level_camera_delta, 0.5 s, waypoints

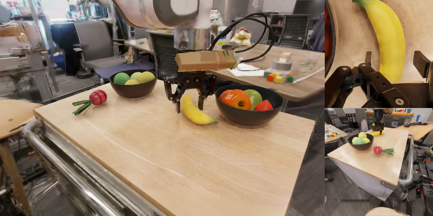R 69 270 500, 0 100 -3, -98 -1 -21, 64. Camera 292, -2 47 88, 100 3 0

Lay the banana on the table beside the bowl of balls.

R501505500502498500446
